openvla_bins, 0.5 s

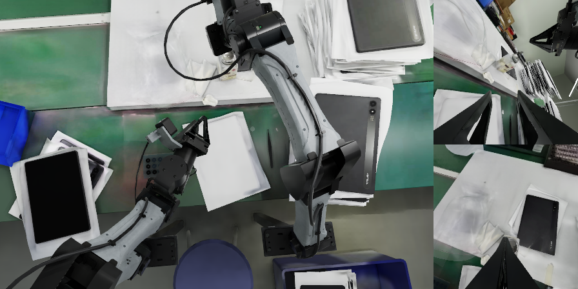R 11 -279 621, -25 -41 88, 92 -39 8, 0. L -49 -58 666, 31 -86 41, 58 -18 -80, 42. Camera 766, 0 -20 -98

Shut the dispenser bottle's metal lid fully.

126 127 138 128 128 127 0 128 128 128 128 128 128 109
